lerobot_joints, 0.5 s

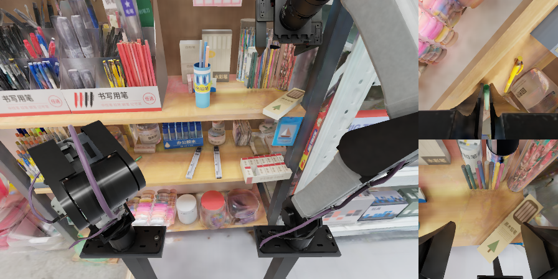R joints 20 76 117 -76 16 11, 275 -173 420, 84 1 -55, 1 -100 0, 87. L joints 47 57 10 -8 6 -97, 196 361 13, 47 35 -81, 47 68 56, 7. Camera -252 -4 561, 78 1 -63, 0 -100 -1
{"right_j1.pos": 19.5, "right_j2.pos": 76.0, "right_j3.pos": 117.1, "right_j4.pos": -75.8, "right_j5.pos": 16.1, "right_j6.pos": 10.8, "right_grip.pos": 100, "left_j1.pos": 46.6, "left_j2.pos": 57.5, "left_j3.pos": 10.2, "left_j4.pos": -7.7, "left_j5.pos": 6.0, "left_j6.pos": -97.4, "left_grip.pos": 8}

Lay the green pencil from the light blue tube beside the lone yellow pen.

{"right_j1.pos": 19.5, "right_j2.pos": 76.0, "right_j3.pos": 117.1, "right_j4.pos": -75.8, "right_j5.pos": 16.1, "right_j6.pos": 10.8, "right_grip.pos": 100, "left_j1.pos": 47.4, "left_j2.pos": 60.1, "left_j3.pos": 8.4, "left_j4.pos": 0.3, "left_j5.pos": 7.7, "left_j6.pos": -98.5, "left_grip.pos": 1}
